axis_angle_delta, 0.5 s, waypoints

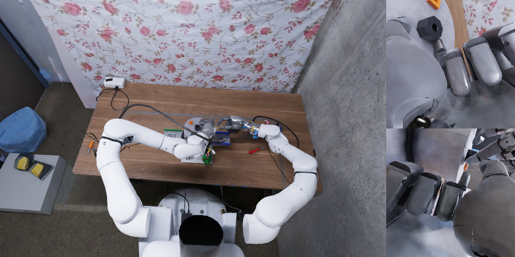R 544 -113 227, -50 86 -10, -78 -39 50, 23, tips -57 -147 228, -55 -178 229, -21 -142 134, -1 -145 130, 17 -145 120. L 528 4 214, 58 64 -50, 74 -67 -1, 43, tips -81 141 217, -79 195 217, -35 150 115, -15 151 116, 7 157 113. Camera -93 26 1264, 51 0 -86, 5 -100 2

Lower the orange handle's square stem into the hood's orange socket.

right position: 0.0 0.0 0.0; rotation: -0.05 0.97 -0.24 0.1; gripper: 2.5; index: 0.0 0.1 0.0; middle: 0.0 0.0 0.0; ring: 0.0 0.0 0.0
left position: -0.7 -1.6 2.6; rotation: -0.90 0.21 0.39 20.1; gripper: 3.0; thumb: 0.4 0.7 -0.1; index: 0.2 -0.6 0.0
